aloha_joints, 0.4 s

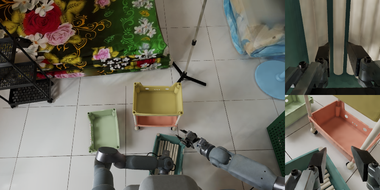R joints -21 8 -57 124 53 -7 7, 384 -152 311, 57 54 -62, 73 -67 9, 40. L joints 24 -78 74 -84 -122 11 -67, 205 -56 17, 0 0 -100, -22 -98 0, 24. Camera 79 52 1532, 42 1 -91, -1 -100 -2
[0.424, -1.363, 1.285, -1.460, -2.128, 0.195, -1.167, 0.24, -0.368, 0.147, -0.992, 2.172, 0.925, -0.114, 0.122, 0.39]

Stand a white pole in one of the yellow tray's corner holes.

[0.440, -1.360, 1.263, -1.460, -2.112, 0.210, -1.175, 0.24, -0.498, 0.154, -1.082, 2.127, 0.906, 0.082, 0.293, 0.40]
